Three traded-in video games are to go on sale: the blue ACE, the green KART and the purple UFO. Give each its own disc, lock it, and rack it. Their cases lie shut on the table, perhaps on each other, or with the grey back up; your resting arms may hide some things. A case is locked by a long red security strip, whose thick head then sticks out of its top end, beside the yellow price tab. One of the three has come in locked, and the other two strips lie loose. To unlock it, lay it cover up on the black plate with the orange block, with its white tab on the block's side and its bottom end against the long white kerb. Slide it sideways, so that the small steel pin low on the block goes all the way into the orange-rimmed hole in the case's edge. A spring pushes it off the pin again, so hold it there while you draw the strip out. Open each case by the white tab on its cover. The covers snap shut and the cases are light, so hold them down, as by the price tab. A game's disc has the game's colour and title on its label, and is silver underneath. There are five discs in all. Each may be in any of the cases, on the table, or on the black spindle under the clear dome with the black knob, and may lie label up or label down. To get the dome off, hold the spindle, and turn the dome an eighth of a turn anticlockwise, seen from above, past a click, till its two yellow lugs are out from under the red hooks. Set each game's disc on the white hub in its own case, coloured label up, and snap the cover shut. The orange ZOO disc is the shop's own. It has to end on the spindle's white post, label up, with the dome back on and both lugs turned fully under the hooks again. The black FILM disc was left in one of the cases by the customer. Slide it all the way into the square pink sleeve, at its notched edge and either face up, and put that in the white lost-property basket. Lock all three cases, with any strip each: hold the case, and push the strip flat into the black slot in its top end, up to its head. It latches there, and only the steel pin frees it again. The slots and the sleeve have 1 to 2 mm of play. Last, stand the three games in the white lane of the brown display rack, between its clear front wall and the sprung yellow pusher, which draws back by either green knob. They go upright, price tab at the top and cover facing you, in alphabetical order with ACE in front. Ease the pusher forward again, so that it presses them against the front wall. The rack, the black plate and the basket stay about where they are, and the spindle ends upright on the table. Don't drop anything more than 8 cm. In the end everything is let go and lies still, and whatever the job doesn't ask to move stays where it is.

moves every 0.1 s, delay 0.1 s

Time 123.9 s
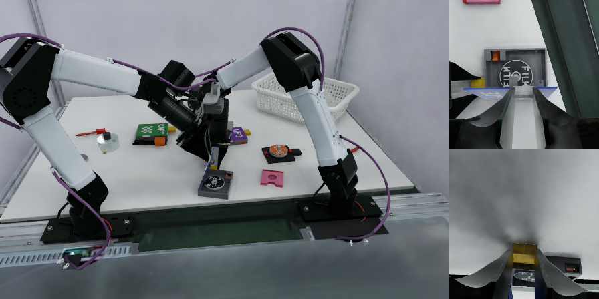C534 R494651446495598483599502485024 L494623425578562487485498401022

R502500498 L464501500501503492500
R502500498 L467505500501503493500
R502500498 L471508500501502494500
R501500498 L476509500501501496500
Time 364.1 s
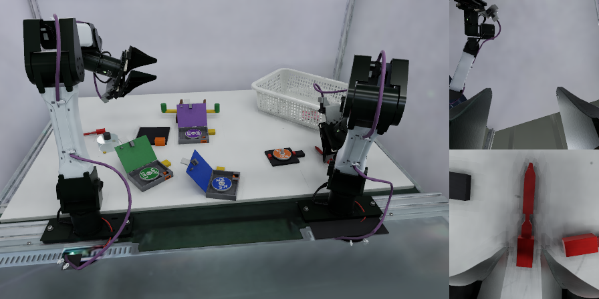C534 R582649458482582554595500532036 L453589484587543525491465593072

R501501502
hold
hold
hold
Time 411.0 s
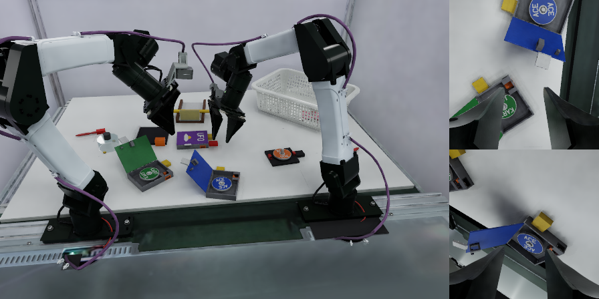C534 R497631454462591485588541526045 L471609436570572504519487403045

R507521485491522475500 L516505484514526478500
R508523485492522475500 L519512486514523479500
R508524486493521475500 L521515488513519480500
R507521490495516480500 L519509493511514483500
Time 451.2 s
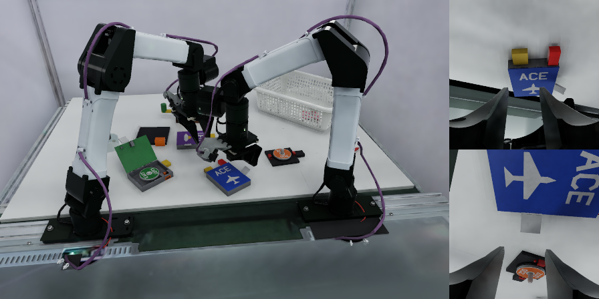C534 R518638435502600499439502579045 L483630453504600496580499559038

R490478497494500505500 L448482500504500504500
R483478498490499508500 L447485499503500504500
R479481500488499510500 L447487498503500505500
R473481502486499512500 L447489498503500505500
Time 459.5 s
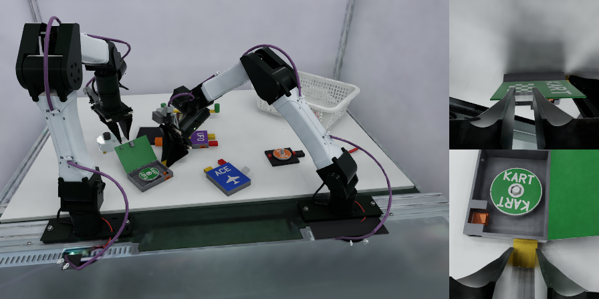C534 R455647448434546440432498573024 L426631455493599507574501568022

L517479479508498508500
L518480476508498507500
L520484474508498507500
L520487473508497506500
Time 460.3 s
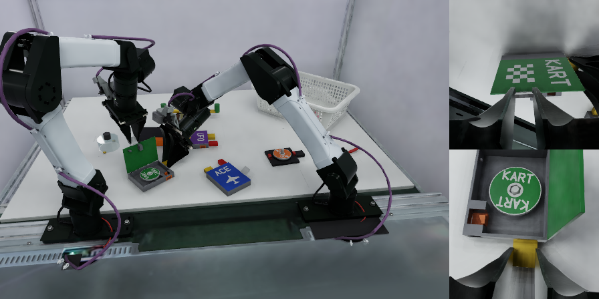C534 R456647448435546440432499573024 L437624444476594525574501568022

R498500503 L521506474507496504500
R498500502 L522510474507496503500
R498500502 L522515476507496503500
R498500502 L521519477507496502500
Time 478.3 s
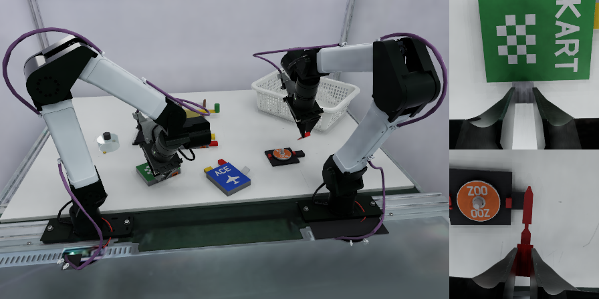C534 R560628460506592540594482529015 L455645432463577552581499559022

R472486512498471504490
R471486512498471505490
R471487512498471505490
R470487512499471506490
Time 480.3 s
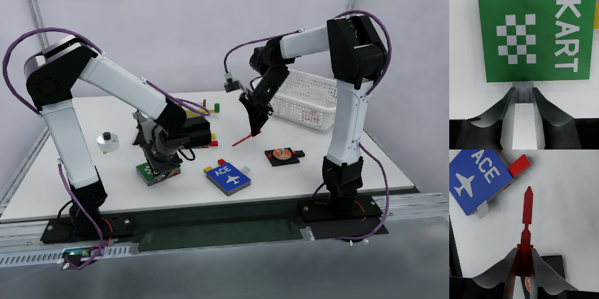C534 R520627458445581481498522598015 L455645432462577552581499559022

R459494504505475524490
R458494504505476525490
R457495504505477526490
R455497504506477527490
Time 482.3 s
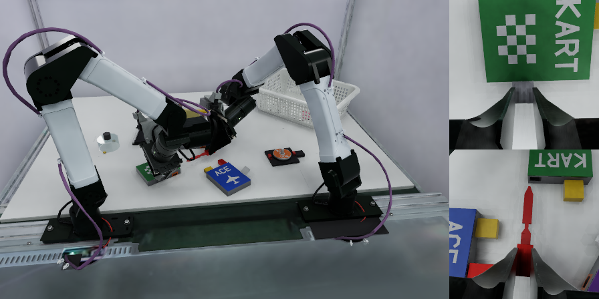C534 R487641454428543446441501581015 L455645432462577552581499559022

R493503501501499504490
R494501501501499504490
R494500501501499504490
R494500501501499504490
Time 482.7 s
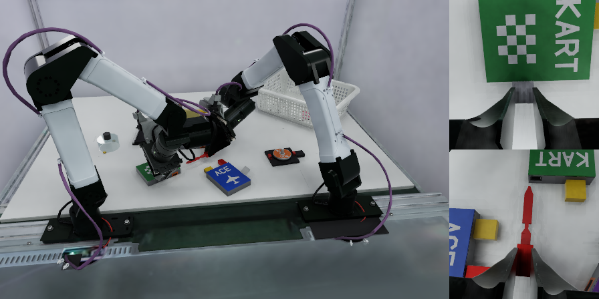C534 R487642454428543446441501580015 L455645432462577552581499559022

R495500501501499504490
R495500501501499503490
R497500501
R498499501
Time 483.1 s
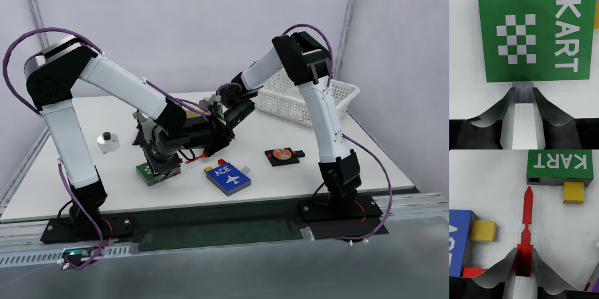C534 R486642454427542446440500580015 L455645432462577552581499559022

R498499501
hold
hold
hold
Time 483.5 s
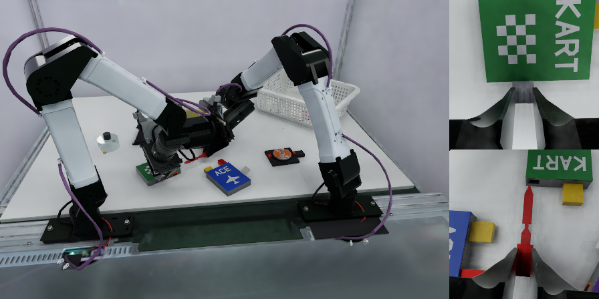C534 R486642454427542446440499580015 L455645432462577552581499559022

hold
R499502501
R497505500
R497506500
R497507499
R498508498
R499509497
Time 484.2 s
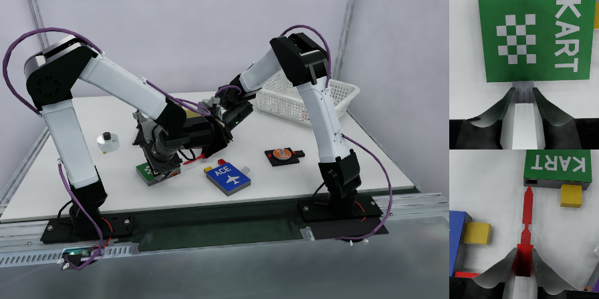C534 R484643454427541446439497579015 L455645432462577552581499559022

R501508496
R502507496497501498490
R502505497497501498490
R503504498497501498490
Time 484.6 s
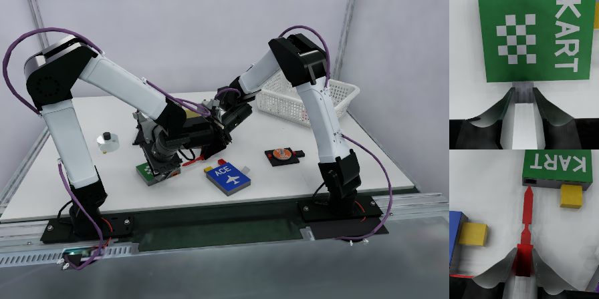C534 R484645454427541446439496579015 L455645432462577552581499559022

R503503498498501498490
R502502498498502498490
R502501498
R502501499
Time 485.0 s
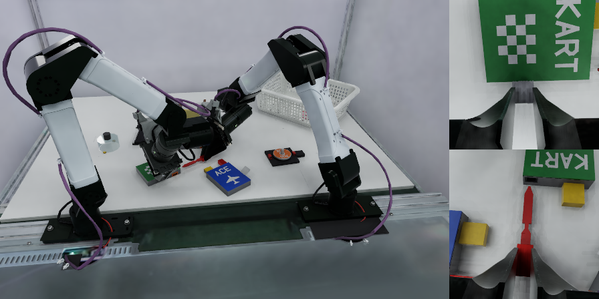C534 R484646454427541446440498580015 L455645432462577552581499559022

hold
R500498501
R500498501
R500498501
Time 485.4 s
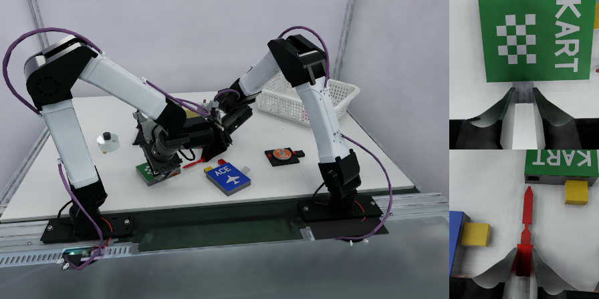C534 R484646453427541446440500580015 L455645432462577552581499559022

R500498501
R500498501
R500498501
R500498500
R500498500
R497498500
R494497501
R494497501
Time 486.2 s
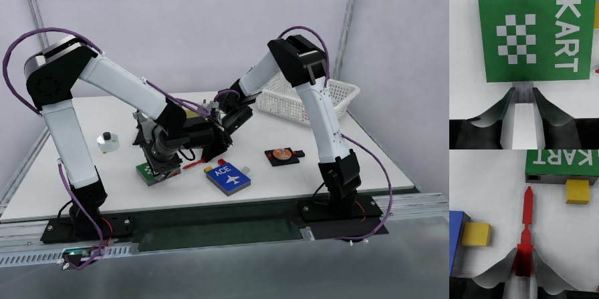C534 R484646453427541446441500580015 L455645432462577552581499559022

R494496501
R496497502
R497497502
R497497502
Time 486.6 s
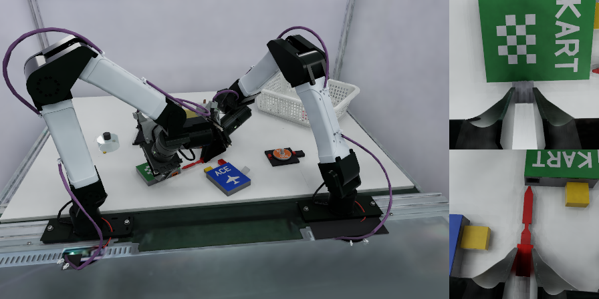C534 R484646453427541446440500580015 L455645432462577552581499559022

R497497502
R497497502
R497497502
R498497503
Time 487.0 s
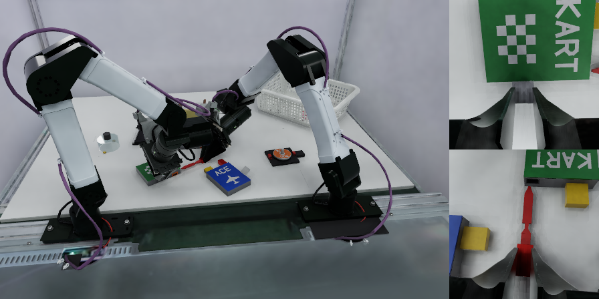C534 R483646453427541446440500580015 L455645432462577552581499559022

R498497503
R498497503
R498497503
R499498503
R499499502
hold
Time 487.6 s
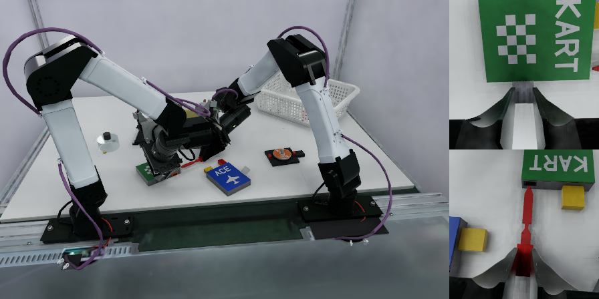C534 R483645453427541446440499580015 L455645432462577552581500559022

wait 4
R500501500
R498501499
R497501498
R496501497
R493501496500500501490
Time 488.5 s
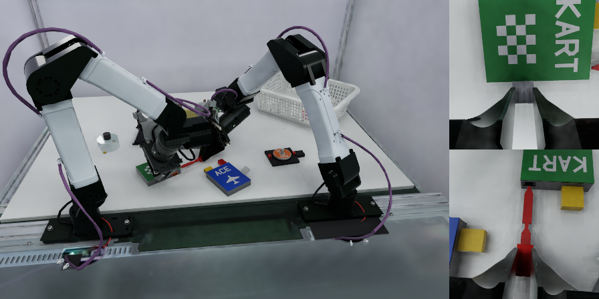C534 R482645453427542446440499580015 L455645432462577552581500559022

R492501495500501502490
R492501494
R494501492
R494501491500501502490
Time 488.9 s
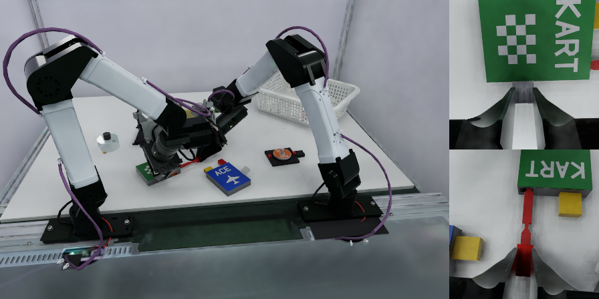C534 R480646452426542447441499581015 L455645432462576552581500559022

R494501490
R493501491501500503490
R495501494
R498501496
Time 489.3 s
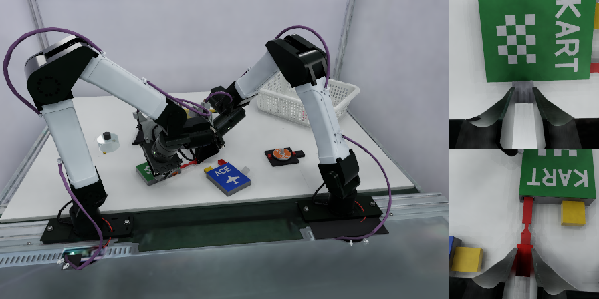C534 R478646450426542447441498581015 L455645433462576553581500559022

R500501497
R501501498
R501501498
R501501498
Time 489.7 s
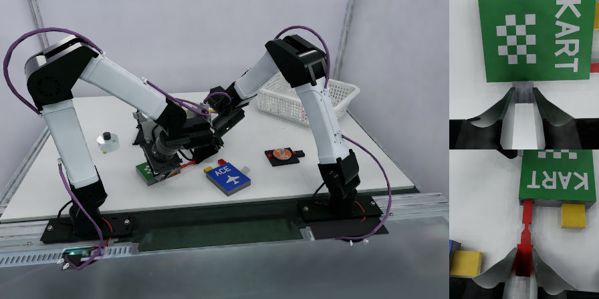C534 R477646450426542447441498581015 L455645433462576553581500559022

R501501498
R501501498
R501501498
R501500498
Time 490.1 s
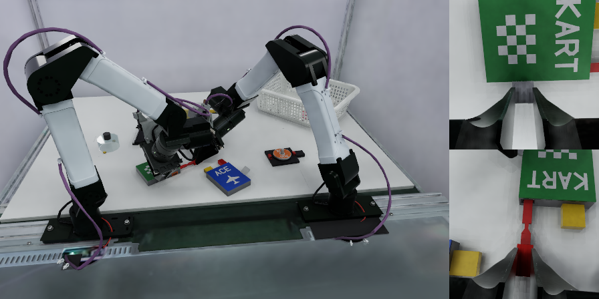C534 R477646450425542448441496581015 L455645433462576553581500559022

R501500498
R501500498
R501500497
R501500498
R501500498
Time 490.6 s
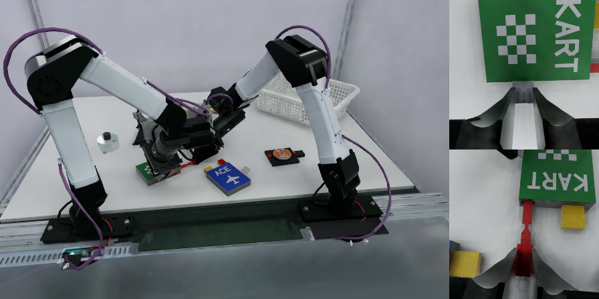C534 R477646450425541448441495581015 L455645433462576553581500559022

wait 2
R496500497499501499490
R491500496500502499490
R486500493 L504500502501501498490
R481499490 L508500503502502497490
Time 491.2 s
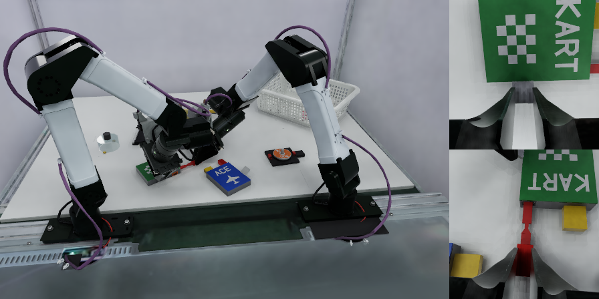C534 R477646449425540448442497581015 L455645433462576553581500559022

R481499489 L507500503502502497490
R481499489503500500490 L506500503502502497490
R483499490503500500490 L506500502502502497490
R488499494 L506500502502501497490
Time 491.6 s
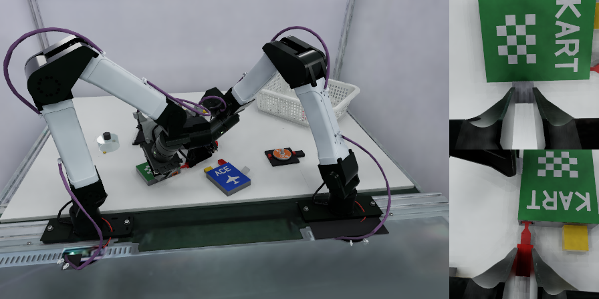C534 R472646446425540448442497581015 L455645432462576553581500559022

R490500494 L506500502502501497490
R490500494 L506500503502501497490
R489500493 L506500502502502498490
R488500493503499499490 L505500502502501498490
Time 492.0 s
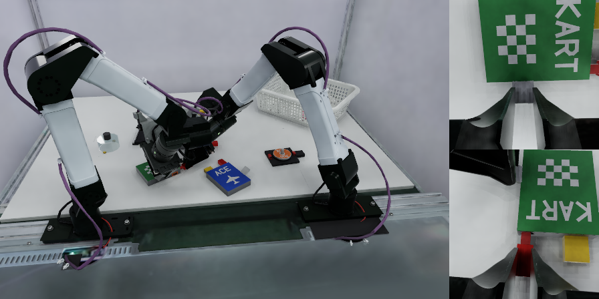C534 R470646444425540448442497581015 L455645432462576553581500559022

R489500493503499499490 L505500502501501498490
R491500495 L505500502501501497490
R493500496 L505500503502501497490
R494500497 L505500502502501498490
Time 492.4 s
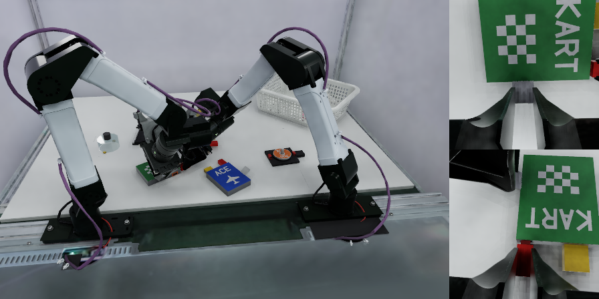C534 R469646443425541448442496581015 L455645432462576553581500559022

R494500497 L505500502502501498490
R494500498 L505500502
R494500498 L505500502
R494500498 L505500502
R496499500 L504500502
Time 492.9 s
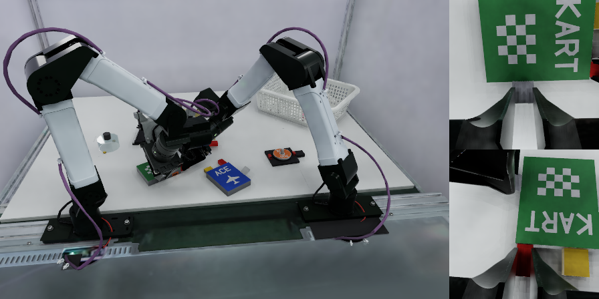C534 R468646442425541448442497581015 L456645432463576553581500558022

R496499499 L505500502
R496499500 L504500502
R496499500 L505500502
R496499500 L504501502
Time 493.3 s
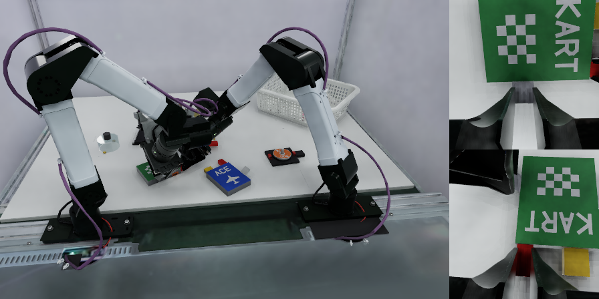C534 R468646442426542448442498581015 L456645432463576553581500558022

R496499500 L505501502
R496500500 L505501502
R496500500 L505500502
R496499500 L505500502
R496499500 L505501502
R499500501 L503501501501500498490
R501500503501500501490 L502501500500499499490
R504500504 L501501499
R506499506500500500490 L499501498499499500490
R507500506 L498501498
R507499507 L499501498
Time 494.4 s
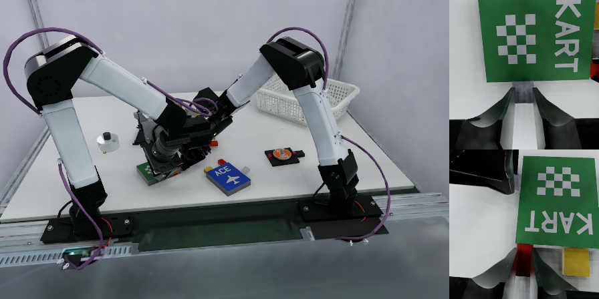C534 R468646442426543448442498581015 L456645432463576553581500558022

R507500507499501500490 L499501498
R507500507 L499501498
R507500507 L499501498
R507500507 L499501498
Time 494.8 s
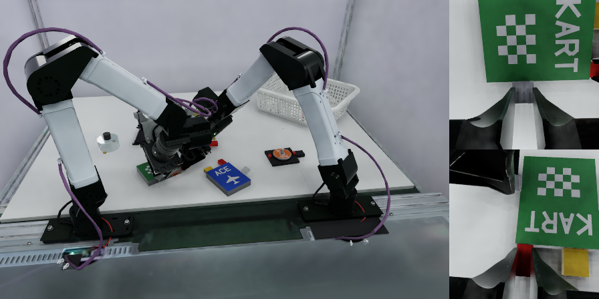C534 R468646442426543448441497581015 L456645432463576553581500558022

R507500507 L499501498
R507500507 L499501498
R507500506 L499501498
R506500504 L499501498
R505500504 L498501498
R504500504 L498501499
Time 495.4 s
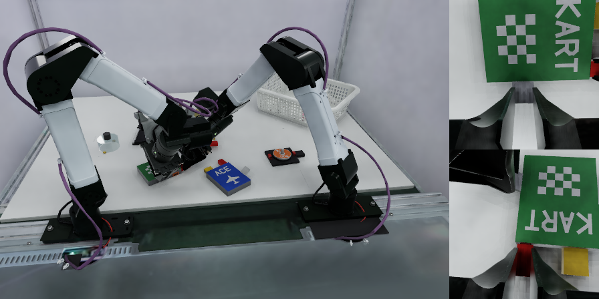C534 R469646442427543447441498581016 L456645432463576553582499558022

R503500503 L497501499
R502500503 L496501498
R501500502 L495501498
R501501502 L495501498
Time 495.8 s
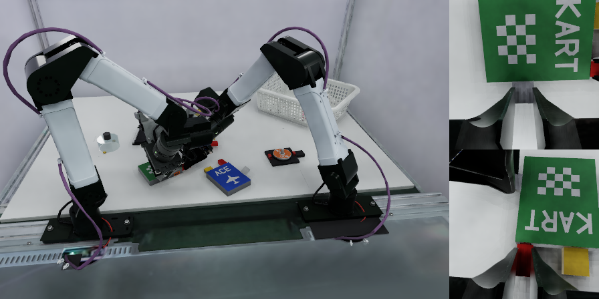C534 R469645443426542447441499581016 L457645433464576553582498558022

R500501502 L495501498
R500501502 L495501498
L495501497498498502490
L494501497498498502490
L495501497498499502490
L494501497498499502490
L494501497498499502490
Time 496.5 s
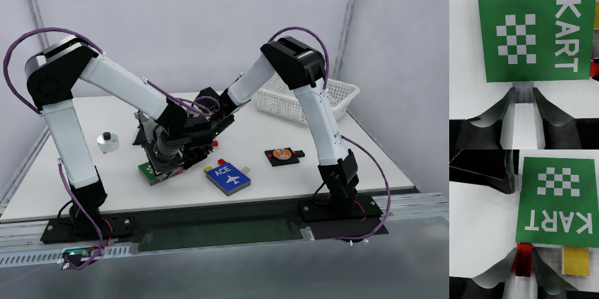C534 R469645443426542447441499581016 L457645433464576553581498558022

L494501497498499502490
L494501497498499502490
R500500501 L497500499499500501490
R500500500500500500490 L501499501500500499490
R500500500500500500517 L502499501501500499525
R500500500500500500517 L501499501500500499525
R500500500500500500515 L499498501501501501520
R499499496 L496495505503502503500
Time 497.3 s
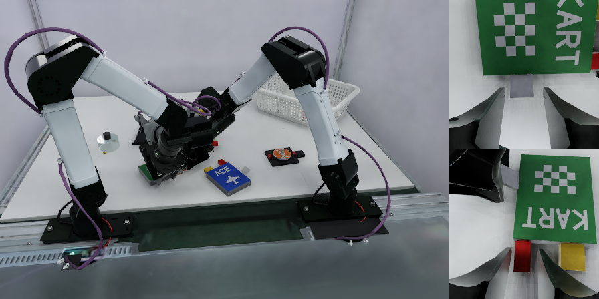C534 R470645444426542448442499582030 L459647431466580550580497559045

R498499493 L494493507505502504500
R498499494 L494493508505502504500
R499499495 L494493508505502505500
R500496496499499499500 L491488506504502506500
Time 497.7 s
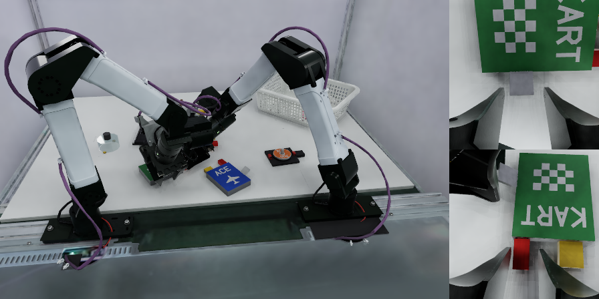C534 R470645445425542448442499582031 L459647431467581549580497560045

R501491495 L489483504503502507500
R502484496 L490476502502502506500
R501476497499499499500 L493470503502501504500
R508470497 L497466504503501502500
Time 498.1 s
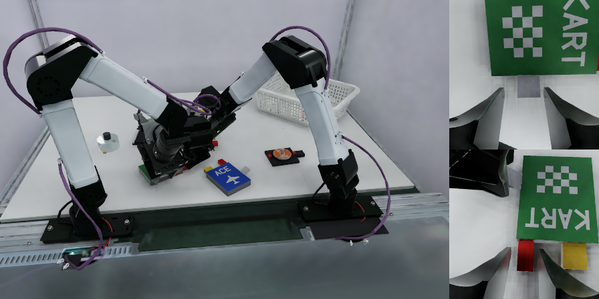C534 R471644444426542447442500581031 L457645431464579550581500559045

R514467498 L496466503503501502500
R529463496499499499500 L496461500503502503500
R540460493 L496456497503502502500
R553461490498500498500 L503445497499508503500
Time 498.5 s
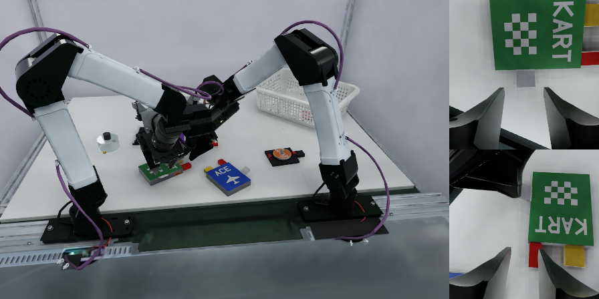C534 R474634442427543447441499581031 L457636431465578551581498559045

R563464484497500497500 L506439497495514503500
R562473477495500497500 L509445502492517504500
R556480475494499497500 L508456504490519505500
R543488477493499498500 L505471503490516505500
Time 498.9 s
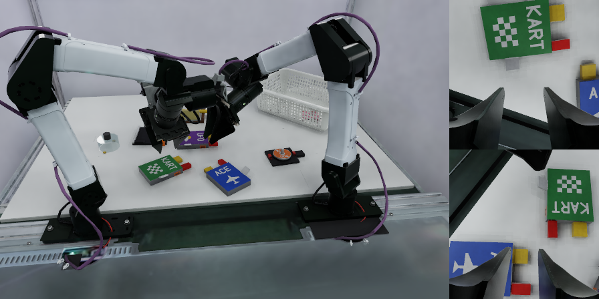C534 R490620441425545451444495583031 L463619433472579554587497549045

R540489477492499498500 L505478506489516506500
R540488476492499499500 L507482509488518506500
R533489479493499500500 L507486508489515505500
R530487480493500501500 L508486510489517504500
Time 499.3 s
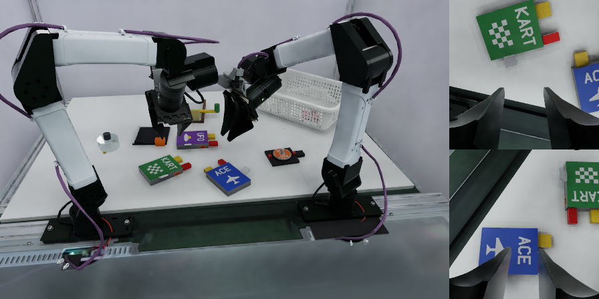C534 R502615437425546452444497583031 L465612436476582552593504537045

R527487480493501501500 L509486511488520504500
R524489480492502501500 L512486517487523504500
R520489480493501502500 L513487520487525504500
R512494483493500502500 L514489521487527504500
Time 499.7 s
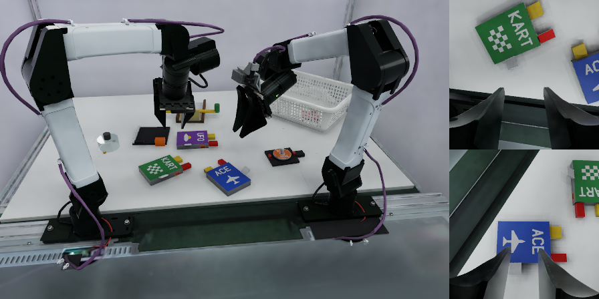C534 R509611434424545454446495584031 L468608441480586547597511521045

R506498487493500501500 L514491520487529503500
R503502491492500500500 L515492522488530503500
R502502493493500500500 L515494523489531502500
R502502493493500500500 L516496524490532501500
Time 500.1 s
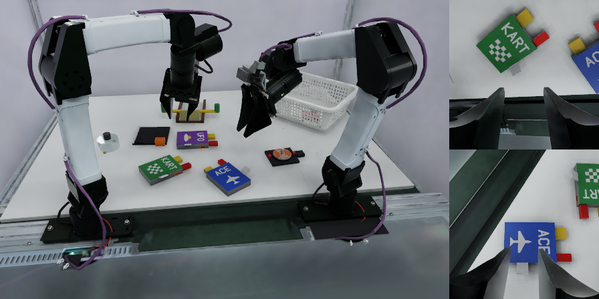C534 R511609432423545454446494584031 L471606449487591540599516496045

R502502494493500501500 L516498525490532500500
R501502495493500500500 L517498526491532499500
R500501497495500500500 L518499528492533498500
R499502498497500500500 L518501527493533498500
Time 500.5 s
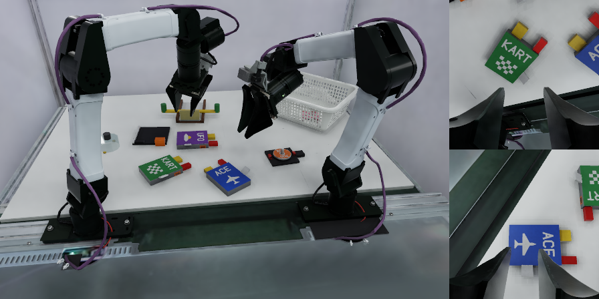C534 R511609431423542452446497584031 L475607457494594534593517468045

R500501500 L518502528494533497500
R500501500 L518504528495533496500
L519505529496534496500
L519507530497534495500
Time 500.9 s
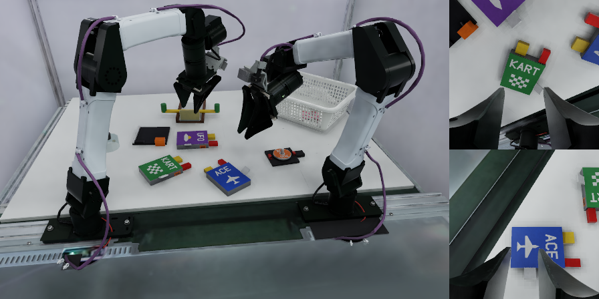C534 R511609430423541451446499584031 L479609465502596528580514442045

L521508531498534494500
L521511531499534493500
L522513533500533492500
L524516534502533491500
